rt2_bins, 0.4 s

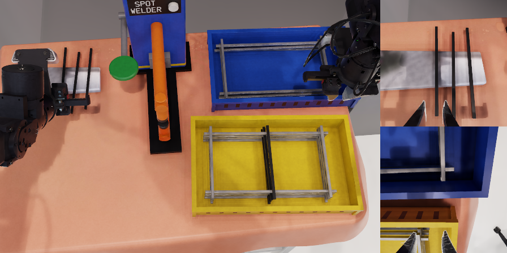R 390 -321 98, 0 1 -100, -7 -100 -1, 22. L 452 225 80, 70 -4 -71, -4 -100 1, 15. Camera 1 -3 868, 41 -4 -91, -8 -100 1

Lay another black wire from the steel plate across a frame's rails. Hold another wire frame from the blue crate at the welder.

0 191 109 126 127 128 130 187 128 128 128 128 128 128 210
